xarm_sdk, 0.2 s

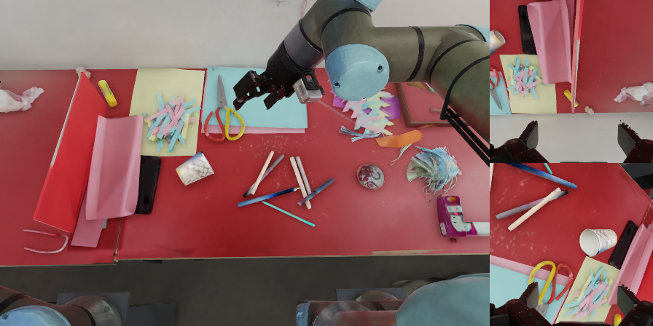R 460 -46 193, -7 51 -86, -39 78 49, 88. L 372 380 406, 45 1 -89, 1 100 1, 87. Camera 70 -22 754, 41 -1 -91, -2 -100 1
right.set_servo_cartesian([459.6, -46.4, 193.4, 150.3, 8.2, -158.4])
right.set_gripper_position(850)
left.set_servo_cartesian([372.0, 379.6, 406.4, 179.1, 26.7, 178.9])
left.set_gripper_position(848)

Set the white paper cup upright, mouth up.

right.set_servo_cartesian([415.5, 39.8, 129.1, 145.9, 1.3, -152.1])
